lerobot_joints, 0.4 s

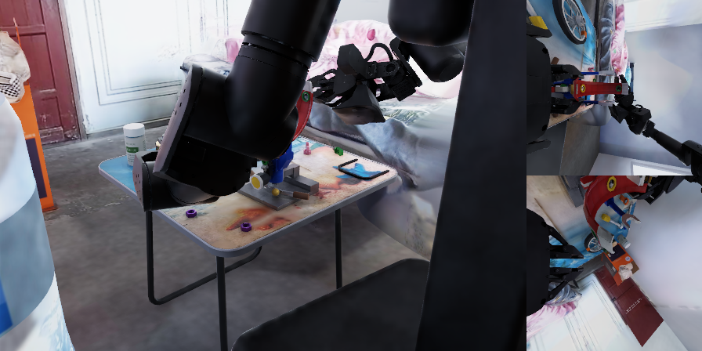R joints -1 -57 59 -126 1 28 -36, 396 -143 201, 93 29 -22, 34 -54 77, 17. L joints -1 26 -29 -67 23 -28 -69, 339 56 131, 5 -100 -7, -100 -5 0, 41. Camera -349 657 461, 69 -61 -40, -66 -75 0
{"right_j1.pos": -1.1, "right_j2.pos": -57.0, "right_j3.pos": 58.7, "right_j4.pos": -125.7, "right_j5.pos": 1.2, "right_j6.pos": 28.3, "right_j7.pos": -36.3, "right_grip.pos": 17, "left_j1.pos": -1.4, "left_j2.pos": 26.1, "left_j3.pos": -28.9, "left_j4.pos": -67.5, "left_j5.pos": 22.8, "left_j6.pos": -28.4, "left_j7.pos": -68.9, "left_grip.pos": 40}

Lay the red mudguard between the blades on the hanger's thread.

{"right_j1.pos": -1.1, "right_j2.pos": -57.0, "right_j3.pos": 58.7, "right_j4.pos": -125.7, "right_j5.pos": 1.2, "right_j6.pos": 28.3, "right_j7.pos": -36.3, "right_grip.pos": 17, "left_j1.pos": -1.8, "left_j2.pos": 25.7, "left_j3.pos": -28.9, "left_j4.pos": -66.8, "left_j5.pos": 22.8, "left_j6.pos": -28.5, "left_j7.pos": -69.1, "left_grip.pos": 0}
